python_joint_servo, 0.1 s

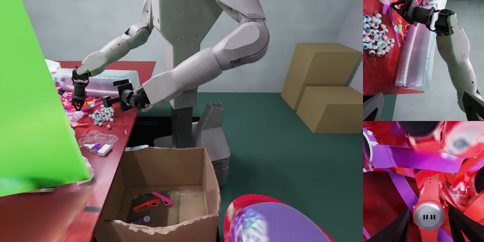R joints -25 -6 39 52 -63 -40 -41, 630 -48 30, 31 -2 -95, -9 -100 0, 45. L joints -21 51 -17 -96 101 39 30, 383 234 219, 41 -89 -21, 4 -21 98, 89. Torso joints -116. Base. Camera 359 1115 633, -25 -79 -56, -95 31 0
right.servo_j([-0.433, -0.100, 0.680, 0.910, -1.095, -0.707, -0.721])
right.gripper.move(0.045)
left.servo_j([-0.367, 0.892, -0.294, -1.683, 1.755, 0.680, 0.521])
left.gripper.move(0.089)
torso.move(-0.116)
base.move(0.000, 0.000, 0.000)

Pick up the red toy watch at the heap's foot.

right.servo_j([-0.433, -0.102, 0.680, 0.910, -1.095, -0.706, -0.721])
right.gripper.move(0.038)
left.servo_j([-0.366, 0.899, -0.303, -1.683, 1.762, 0.670, 0.521])
